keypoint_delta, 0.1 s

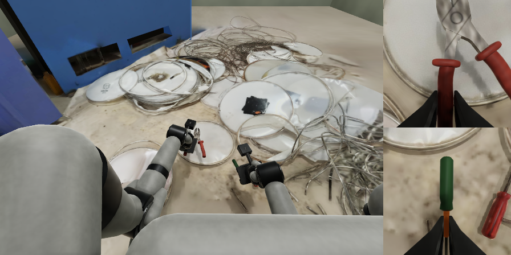R 210 647 371, -15 87 48, 96 0 29, 5. L -16 654 517, 19 87 46, 93 0 -37, 17. Base. Camera 748, 0 71 70, 100 0 0

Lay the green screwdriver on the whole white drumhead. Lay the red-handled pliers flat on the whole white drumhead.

R500500500505500502495500499 L500500500484500506516500493 B507492502
